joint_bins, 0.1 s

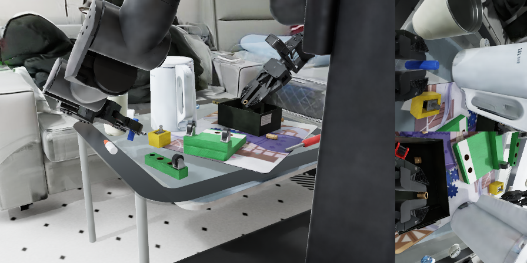R joints -10 -59 43 -97 -3 -5 34, 374 -182 80, 26 66 -71, 95 -4 31, 14. L joints -5 24 -7 -72 -7 0 -59, 437 193 37, 37 -71 -60, -89 -46 0, 17. Camera -527 573 387, 80 -50 -33, -53 -85 0

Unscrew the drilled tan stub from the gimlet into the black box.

128 128 128 128 128 128 128 0 128 128 128 128 128 128 128 0
